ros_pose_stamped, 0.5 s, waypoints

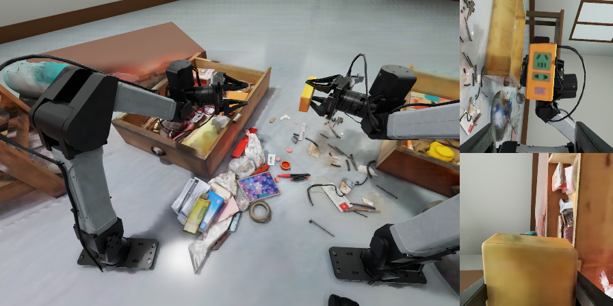R 414 -197 221, 61 79 -8, 0 -10 -100, 51. L 408 -1 214, 10 -99 -3, 8 -2 100, 57. Camera -82 -2 555, 61 7 -79, 5 -100 -5
right_pose: {position: {x: 0.4140, y: -0.1965, z: 0.2211}, orientation: {x: -0.700, y: 0.220, z: -0.239, w: 0.636}}
right_gripper: {position: 0.0510}
left_pose: {position: {x: 0.4078, y: -0.0006, z: 0.2139}, orientation: {x: 0.715, y: 0.061, z: 0.008, w: 0.696}}
left_gripper: {position: 0.0571}

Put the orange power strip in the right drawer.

right_pose: {position: {x: 0.3836, y: -0.3434, z: 0.2104}, orientation: {x: -0.759, y: 0.316, z: -0.393, w: 0.412}}
right_gripper: {position: 0.0102}
left_pose: {position: {x: 0.4031, y: 0.0044, z: 0.2174}, orientation: {x: 0.713, y: 0.049, z: 0.007, w: 0.699}}
left_gripper: {position: 0.0555}
